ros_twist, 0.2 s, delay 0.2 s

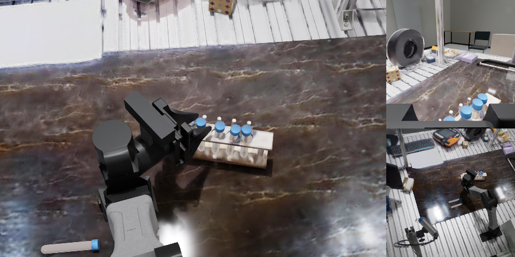R 561 -45 105, 58 -81 -4, -81 -58 -1, 33. Camera 149 6 805, 50 -5 -86, -9 -100 0

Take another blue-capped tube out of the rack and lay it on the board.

twist: {linear: {x: 0.000, y: 0.000, z: 0.000}, angular: {x: 0.00, y: 0.00, z: 0.00}}
gripper: {position: 0.000}
